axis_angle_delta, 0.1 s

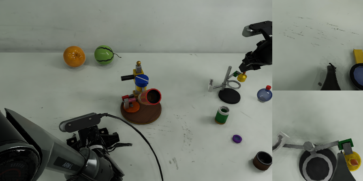R 592 -331 108, 45 22 -86, 43 -90 -1, 33. L 403 155 10, 80 33 -50, 38 -93 -1, 53. Camera 18 28 527, 74 -2 -67, -1 -100 1

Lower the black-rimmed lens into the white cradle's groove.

right gripper: 3.2
left position: 0.4 -0.3 -0.1; rotation: -0.97 0.07 -0.22 1.2; gripper: 5.2
